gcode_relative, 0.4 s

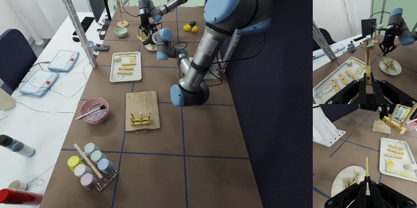R 512 -277 149, -14 52 -84, 94 34 6, 8. L 494 -23 246, 50 -62 -60, -78 -63 0, 18. Camera 357 1109 1015, 3 -57 -82, -100 -4 -1

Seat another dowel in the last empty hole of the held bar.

T1 G91 G1 X6.9 Y-20.9 Z-58.0 A-8.4 B-1.0 C6.3 S0.0
T2 G91 G1 X0.0 Y0.0 Z0.0 A0.0 B0.0 C0.0 S0.0
